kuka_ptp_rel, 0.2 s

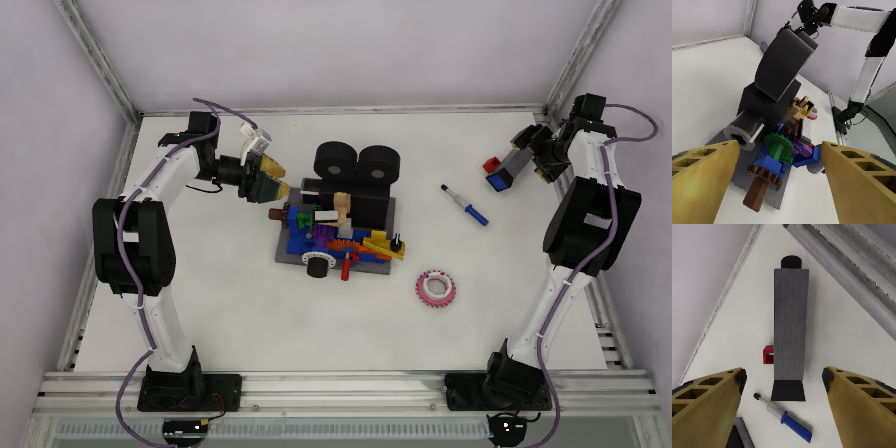R joints -22 125 105 -43 -19 28, 512 -444 96, 51 16 -85, -57 -67 -47, 73. L joints -4 112 88 -51 68 43, 392 123 185, 3 -93 -37, -85 -22 48, 80. Camera -159 -4 966, 49 2 -87, 0 -100 -2

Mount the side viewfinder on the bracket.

R: PTP_REL {A1 0.31, A2 1.68, A3 0.41, A4 1.27, A5 0.55, A6 0.16}
R: GRIP(69.4)
L: GRIP(80.2)
